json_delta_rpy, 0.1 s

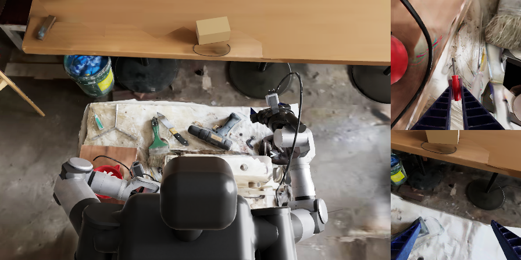R 530 -319 169, 77 22 -61, 29 -96 3, 103. L 204 192 58, 36 26 -90, 40 -91 -11, 16. Camera -27 -11 1427, 33 -1 -94, 0 -100 1

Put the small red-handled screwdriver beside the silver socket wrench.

{"left": {"position": {"x": 14.1, "y": 1.0, "z": 16.6}, "rotation": {"roll": -0.5, "pitch": 0.5, "yaw": -1.2}, "grip": 0.00}}
